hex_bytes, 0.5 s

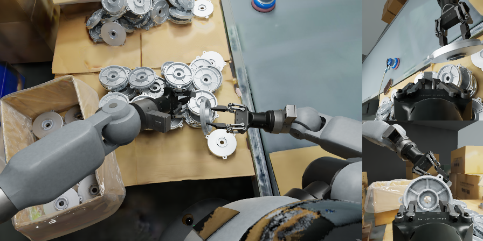R 92 743 324, -99 1 10, 10 0 99, 49. L 27 713 387, 58 57 57, -4 72 -69, 19. Camera 983, 0 92 38, 100 0 0

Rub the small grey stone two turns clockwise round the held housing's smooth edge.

800800800800800800F3597C9047488007FC7FFFFF
